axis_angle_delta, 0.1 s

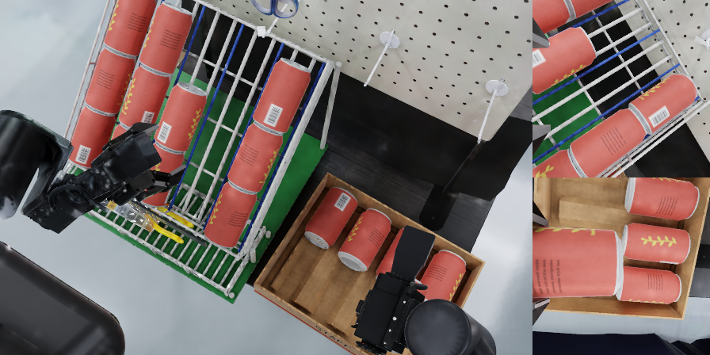R 379 -269 180, 21 -17 -96, 6 -98 18, 64. L 415 175 285, 83 -10 -55, -35 -86 -37, 71. Camera 140 -177 1111, 35 21 -91, 51 -86 0

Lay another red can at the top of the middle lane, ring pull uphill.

right position: 0.3 5.4 3.5; rotation: 0.60 0.22 0.77 9.1; gripper: 2.4
left position: -1.3 -1.3 0.6; rotation: 0.42 -0.40 -0.82 16.5; gripper: 7.0
